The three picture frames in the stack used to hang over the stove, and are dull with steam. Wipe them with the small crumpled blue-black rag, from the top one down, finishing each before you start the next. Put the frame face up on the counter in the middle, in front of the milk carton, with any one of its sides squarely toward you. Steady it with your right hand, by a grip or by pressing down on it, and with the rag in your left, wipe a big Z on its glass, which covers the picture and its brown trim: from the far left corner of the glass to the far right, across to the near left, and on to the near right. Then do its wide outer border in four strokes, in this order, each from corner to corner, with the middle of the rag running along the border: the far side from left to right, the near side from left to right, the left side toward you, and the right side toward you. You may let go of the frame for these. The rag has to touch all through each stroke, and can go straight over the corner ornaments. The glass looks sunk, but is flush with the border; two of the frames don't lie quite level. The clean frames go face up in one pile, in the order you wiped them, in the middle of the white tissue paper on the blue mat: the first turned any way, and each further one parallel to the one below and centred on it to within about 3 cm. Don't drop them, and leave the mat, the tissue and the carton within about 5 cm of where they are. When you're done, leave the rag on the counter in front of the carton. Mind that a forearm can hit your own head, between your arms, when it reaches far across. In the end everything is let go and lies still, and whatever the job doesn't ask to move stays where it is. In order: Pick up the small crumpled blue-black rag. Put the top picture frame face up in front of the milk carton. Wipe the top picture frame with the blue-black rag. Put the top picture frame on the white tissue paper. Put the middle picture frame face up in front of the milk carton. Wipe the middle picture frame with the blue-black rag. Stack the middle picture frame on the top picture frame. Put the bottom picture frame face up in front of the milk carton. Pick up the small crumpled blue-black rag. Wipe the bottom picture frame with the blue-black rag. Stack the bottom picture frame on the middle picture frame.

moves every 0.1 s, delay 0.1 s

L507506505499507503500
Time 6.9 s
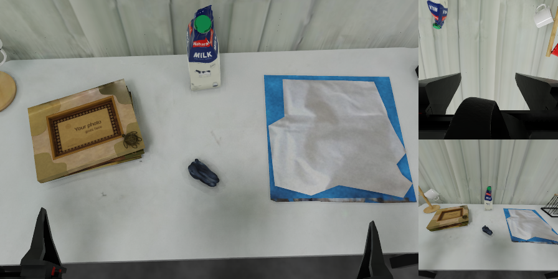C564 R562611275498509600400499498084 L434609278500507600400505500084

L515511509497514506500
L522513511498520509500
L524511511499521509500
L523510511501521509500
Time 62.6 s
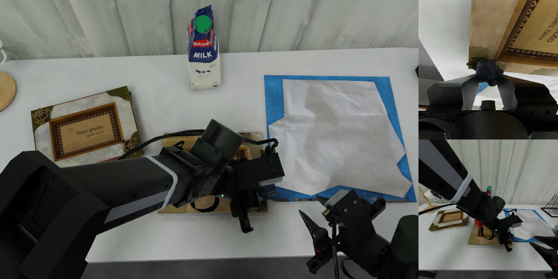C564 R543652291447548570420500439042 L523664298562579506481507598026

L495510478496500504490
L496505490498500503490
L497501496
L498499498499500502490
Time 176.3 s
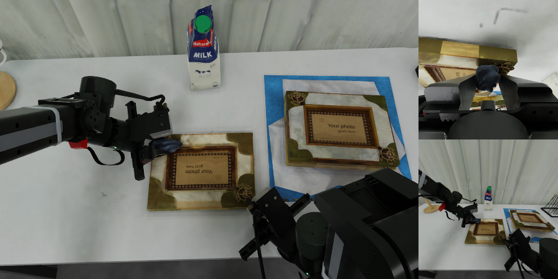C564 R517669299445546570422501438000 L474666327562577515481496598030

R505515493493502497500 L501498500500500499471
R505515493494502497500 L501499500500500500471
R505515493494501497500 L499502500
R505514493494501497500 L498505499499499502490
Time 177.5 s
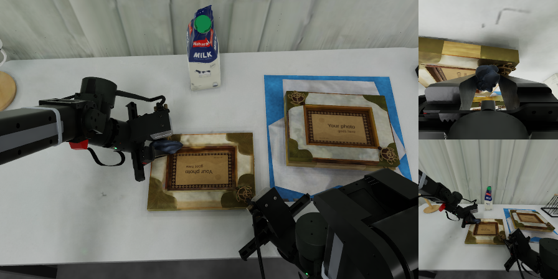C564 R517669299445546570422501438000 L474667327562577515481497598030

R505515493493501497500 L495507498499499503490
R505515493493502496500 L495507499499499503490
R505515493493502496500 L495506499499499503490
R505515493494502496500 L496505499
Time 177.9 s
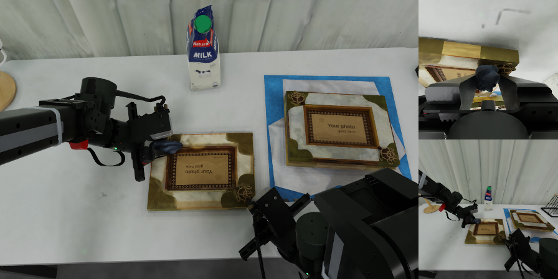C564 R517669299445546569422501438000 L474667327562577515481497598030

R505515493494502497500 L497505499
R505515493494502497500 L497505499
R505515493493501497500 L497504499
R505515493493501496500 L497504499
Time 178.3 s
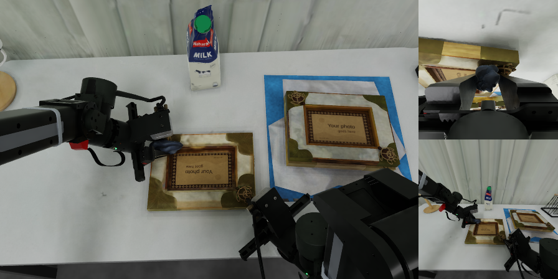C564 R517669299445546570422501438000 L474667327562577515481496598030

R505515493493502496500 L497504499
R505515493494502497500 L497504499
R505515493494502497500 L497504499
R505515493494501497500 L497504499
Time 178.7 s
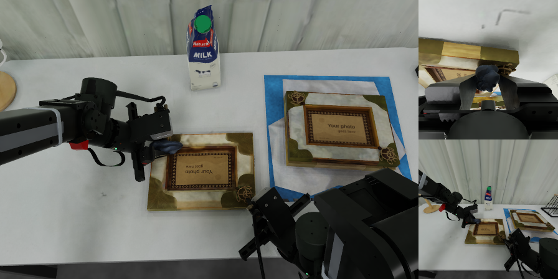C564 R517669299445546570422501438000 L474667327562577515481496598030

R505515493493501496500 L497504499
R505515493493502496500 L497503499
R505515493493502497500 L497503499
R505515493494502497500 L497504499
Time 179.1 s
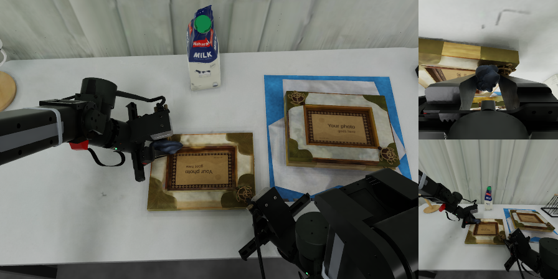C564 R517669299445546569422501438000 L474667327561577515481496598030

R505515493494501497500 L497504499
R505515493494502497500 L497503499
R505515493494502497500 L497503499
R505515493494502496500 L497503499
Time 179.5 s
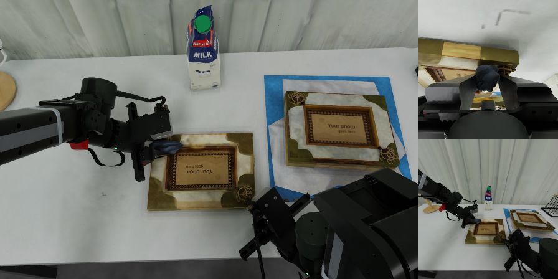C564 R517669299445546570422501438000 L474667327561577515481496598029

R505515493493502496500 L497504499
R505515493493501496500 L498504499
R505515493493501497500 L498504499
R505515493493501497500 L497503499
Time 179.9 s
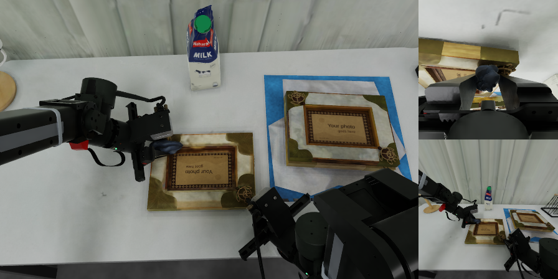C564 R517669299445546570422501438000 L474667327561577515481496598029

R505515493494502497500 L497503499
R505515493494502497500 L497504499
R505515493494502496500 L498502500500500501490
R505515493493502496500 L500500501500500500490
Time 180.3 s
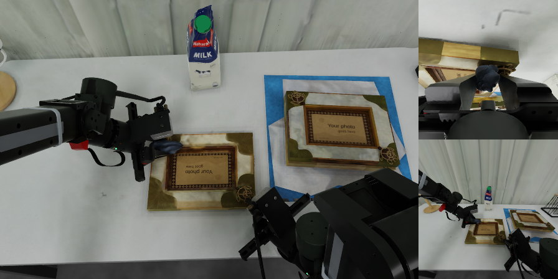C564 R517669299445546570422501438000 L474667327561577515481496598029

R505515493493502496500 L500500501500500500540
R505515493494501497500 L500500501500500500540
R505515493494501497500 L502498500500500499533
R505514493494501497500 L502498503502500499514
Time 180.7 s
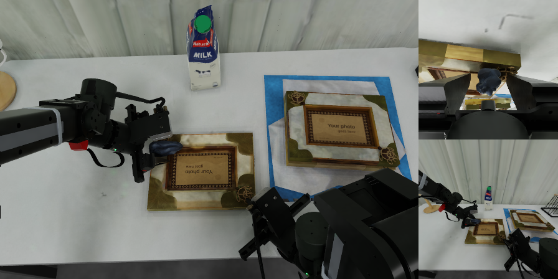C564 R517669299445546570422501438000 L473668326561578513480499598060

R505515493493502497500 L501498505
R505515493493502497500 L501498505
R505515493494502496500 L501498505
R505515493494502496500 L501498505
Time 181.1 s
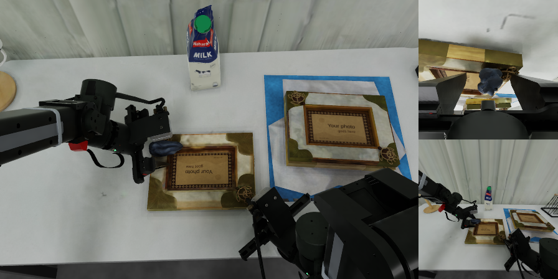C564 R517669299445546570422501438000 L473668325561578513481499598067

R505515493493502496500 L498489504
R505515493493501497500 L495481503503500499500
R505515493493501497500 L494474502503501498500
R505515493494501497500 L497468501502502495500
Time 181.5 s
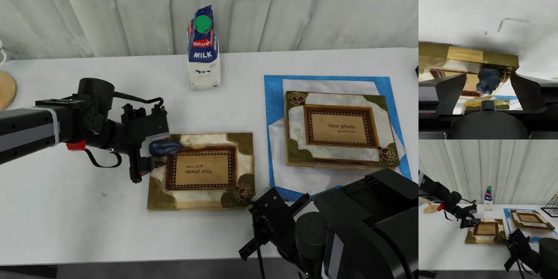C564 R517669299445546569422500437000 L470665326558580515479497598068

R505515493494502496500 L500466499502502494500
R505515493494502496500 L502465499502502493500
R505515493494502496500 L504473500503503493500
R505515493493502497500 L507482500502503493500
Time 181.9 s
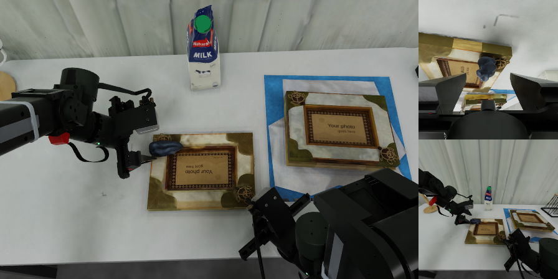C564 R517669299445546570422501438000 L467658326558580516479496598068

R505515493493502497500 L510486500502503493500
R505515493494501497500 L510486501502502493500
R505515493494501497500 L510486501502502493500
R505515493494502497500 L510486501502502493500
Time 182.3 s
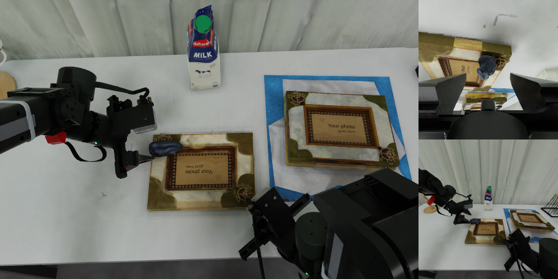C564 R517669299445546570422501438000 L467658325558580515479496598068

R505515493493502496500 L508490501502502495500
R505515493493502496500 L505494501501501497500
R505515493493502496500 L503496501
R505515493494502497500 L502497501
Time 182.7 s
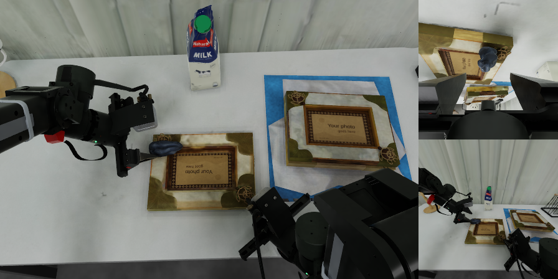C564 R517669299445546570422501438000 L469655325562577515481496598068

R505515493494501497500
R505515493494501497500
R505515493493501497500
R505515493493502497500
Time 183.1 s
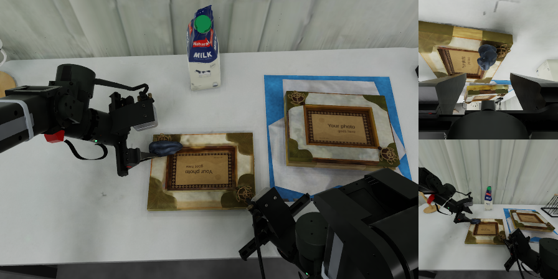C564 R517669299445546570422501438000 L469655325563576515481496598068

R505515493493502496500
R505515493494502496500 L505509499500504500496
R506515493494502496500 L510517498500507501500
R505515493494502497500 L508517496499506501500
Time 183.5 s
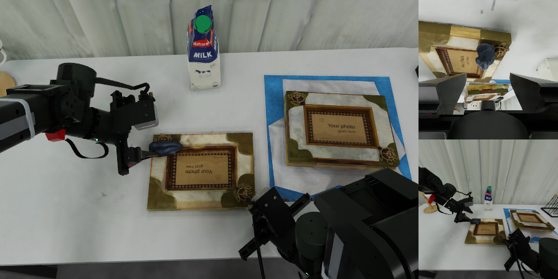C564 R517669299445546570422501438000 L470656326563576515483495598066

R505515493494502497500 L507515497499503501500
R505515493494501497500 L506514500
R505515493493502496500 L508516500
R505515493493502496500 L507515500
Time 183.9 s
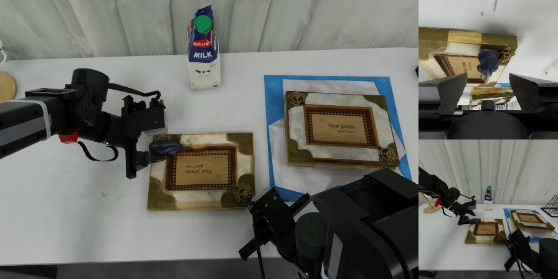C564 R517669299445546570422501438000 L474661326564576512488495599064

R505515493493502496500 L504513500
R505515493493501497500 L501509500499500501460
R505515493494501497500 L499506500499500501460
R505515493494501497500 L498504499499500501460
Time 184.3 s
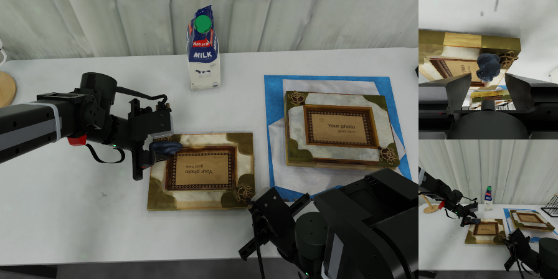C564 R517669299445546569422501438000 L476663326564576512488495599032

R505515493494502497500 L498505497499500501468
R505515493493502497500 L498505497499500501471
R505515493493502496500 L498505497499500501472
R505515493493502496500 L498504498499500501472
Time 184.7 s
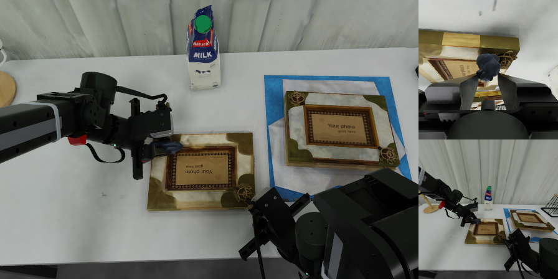C564 R517669299445546570422501438000 L476663326564576512488495599029

R505515492494502496500 L499501500499498501490
R505515493494501497500 L501498503499496501490
R505515493494501497500 L502495505499494501490
R505515493493501497500 L502493505500494501490
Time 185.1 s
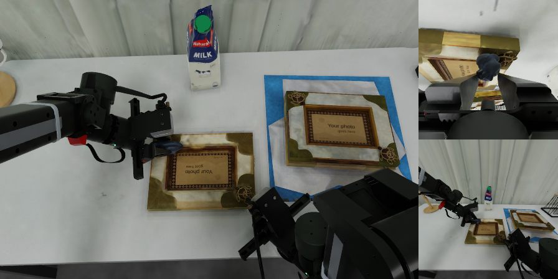C564 R517669299445546570422501438000 L476663326563576513485496599029

R505515493493502497500 L502493505501496500490
R505515492493502497500 L501494505
R506515493494502496500 L500496504
R505515493494502496500 L500496503
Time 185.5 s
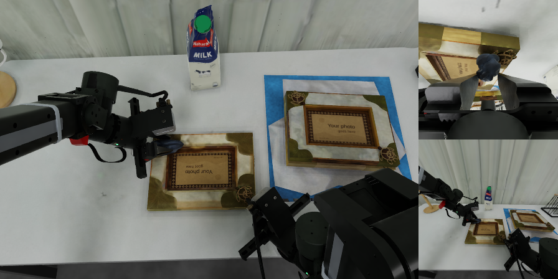C564 R517669299445546570422501438000 L476663327563577514482497598029

R505515493494502497500 L500496503
R505515493494502497500 L500497503
R505515493493501497500 L500498502
R505515493493501497500
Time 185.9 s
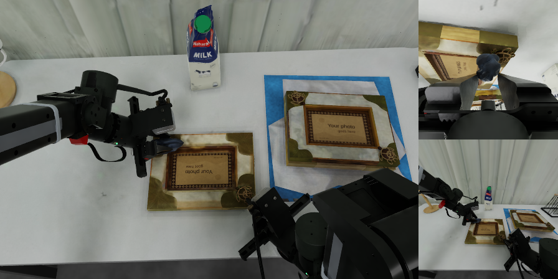C564 R517669299445546570422501438000 L476662327563576515481496598029

R505515492493501496500
R505515492493502496500
R505515493494502497500
R505515493494502497500
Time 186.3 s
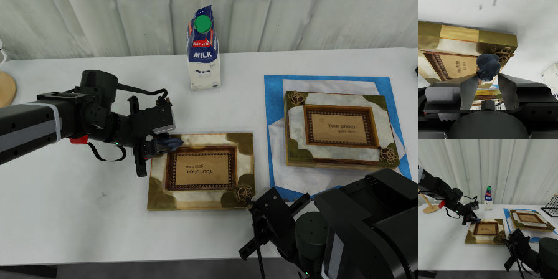C564 R517669299445546570422501438000 L476662328563576516481496598029

R505515493494502497500
R505515493493501496500
R505515493493501496500
R505515492493502497500
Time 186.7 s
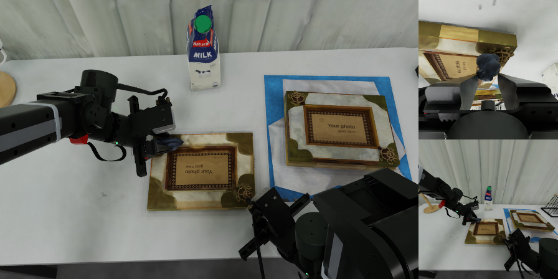C564 R517669299445546570422501438000 L476662328563576516481496598029

R505515492494502497500
R505515493494502497500
R505515493493501497500
R505515493493501497500
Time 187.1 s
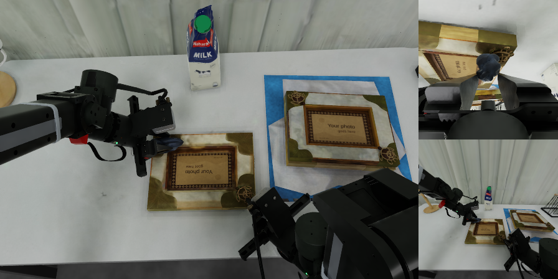C564 R517669299445546570422501438000 L476662328563576516481495598029

R505515492493501496500
R505515492494502496500
R505515493494502497500
R505515493494502497500
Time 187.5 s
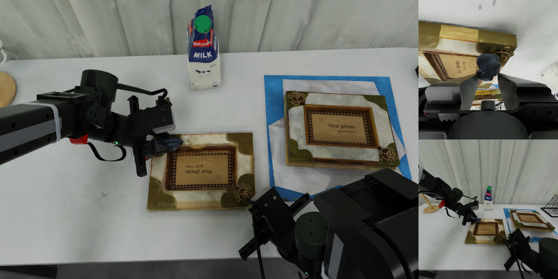C564 R517669299445546570422501438000 L476662328563576516481495598029

R505515493493501497500
R506515493493501497500
R505515492493501496500
R505515492493502496500
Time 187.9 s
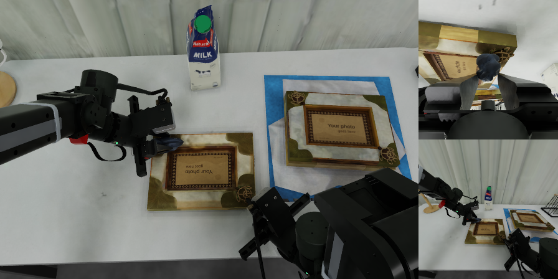C564 R517669299445546569422500437000 L476662328563576516481495598029

R506515493494502496500
R506515492494502497500
R505515493494502497500
R505515493493502497500
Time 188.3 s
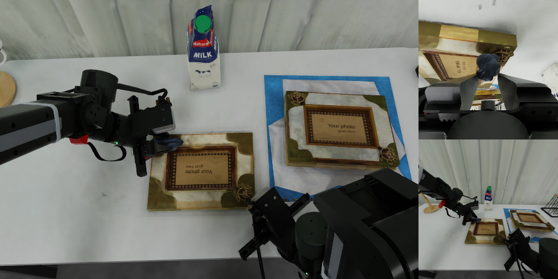C564 R517669299445546570422501438000 L476662328563576516481495598029

R506515492493502496500
R506515492493502496500
R506515493493502497500
R505515493494501497500
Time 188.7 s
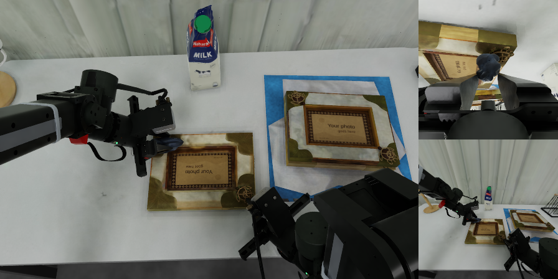C564 R517669299445546570422501438000 L476662328563576516481495598029

R505515492494501497500
R505515493494502496500 L500505500
R505515493493502496500 L500509500
R506515492493502496500 L500509500
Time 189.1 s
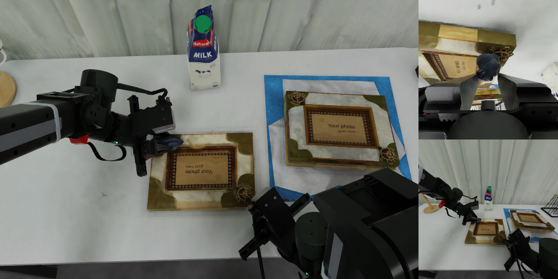C564 R517669299445546570422501438000 L476662328563576516481494598029

R506515492493501497500 L499511498498500501490
R506515493494502497500 L498511497
R505515492494501497500 L498511497498499502490
R505515493494502497500 L496513497498499503490
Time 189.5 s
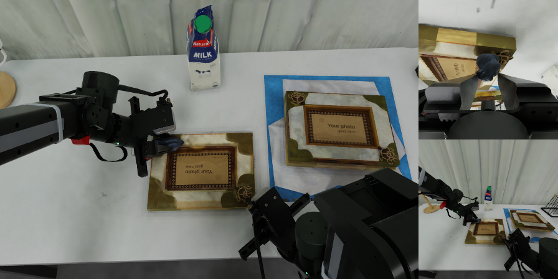C564 R517669299445546570422501438000 L476663328563576516481495598029

R505515493493502496500 L495516496498499504490
R506515492493502496500 L493517495497499505490
R506515492493502496500 L494516495497499505490
R506515492494502497500 L494516495497499505490
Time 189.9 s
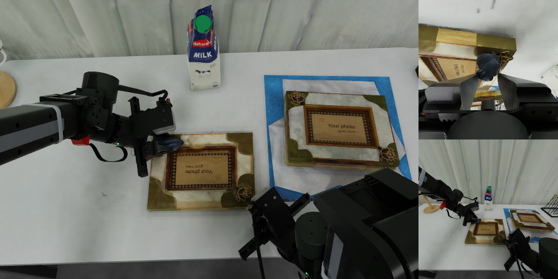C564 R517669299445546570422501438000 L476664328563576516481495598029

R506515492494502497500 L494516495497499505490
R505515493494501497500 L494516495498499505490
R505515493493501496500 L494516495498499505490
R505515492493502496500 L494516495498499505490
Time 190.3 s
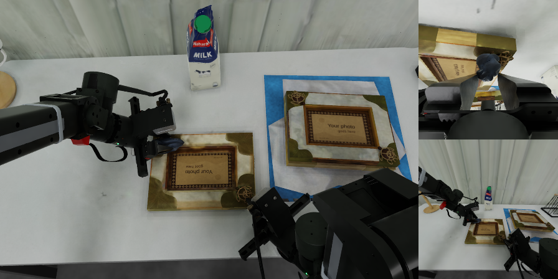C564 R517669299445546570422501438000 L476664328563576516481495598029

R505515492493502497500 L494516495497499505490
R505515493494502497500 L494515495497499505490
R505515493494501497500 L494516495497499505490
R505515492493501497500 L494516495498499505490
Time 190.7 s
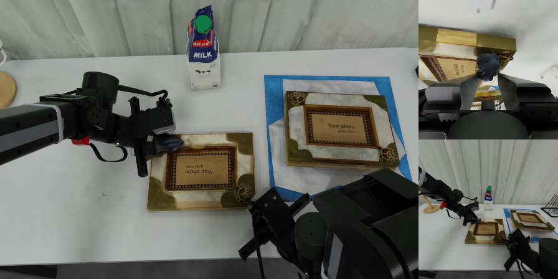C564 R517669299445546570422501438000 L476664328563576516481496598029

R505515492493501497500 L494516495498499505490
R505515492493502497500 L494516495498499505490
R505515492493502496500 L494516495497499505490
R506515492493502496500 L494516495497499505490
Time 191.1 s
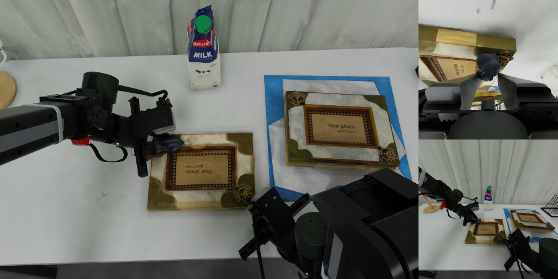C564 R517669299445546570422501438000 L476664328563576516481495598029

R506515492493501497500 L494516495497499505490
R506515492494501497500 L494516495497499505490
R505515492494501497500 L494516495498499505490
R505515493494502497500 L494516494498499505490
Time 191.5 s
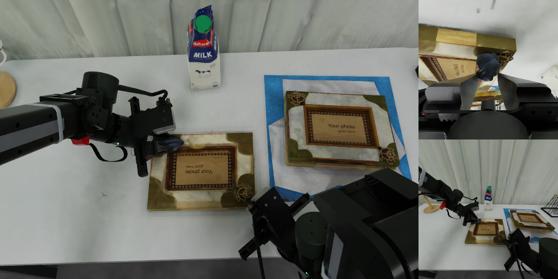C564 R517669299445546570422501438000 L476664328563576516481496598029

R505515492493502497500 L494516495498499505490
R506515492493502496500 L494516495497499505490
R506515492493502496500 L494516495497499505490
R506515492493502496500 L494516495497499505490
